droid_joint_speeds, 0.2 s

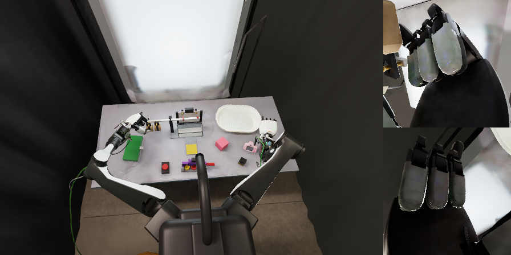R joints -82 -33 47 58 77 -74, 426 -419 169, 55 18 -81, -81 36 -47, 94, tips 29 130 73, 31 13 84, 25 72 2, 41 69 -11, 56 66 -23. L joints 52 -49 81 12 -31 -12, 490 268 140, 1 -94 -35, 100 2 -3, 25, tips 29 -98 73, 31 -51 80, 11 -76 7, 25 -76 -5, 40 -76 -18. Camera -139 41 1219, 50 -3 -87, -5 -100 1

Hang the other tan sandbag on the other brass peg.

[0.00, 0.00, 0.00, 0.00, 0.00, 0.00, 0.00, 0.000, 0.000, 0.000, 0.000, 0.000, 0.000, 0.000, 0.000, 0.000, 0.000, 0.000, 0.000, 0.000, 0.000, 0.000, -0.03, -0.03, 0.05, 0.06, 0.02, -0.05, 1.00, 0.000, 0.000, 0.000, 0.000, 0.000, 0.000, 0.000, 0.000, 0.000, 0.000, 0.000, 0.000, 0.000, 0.000, 0.000]
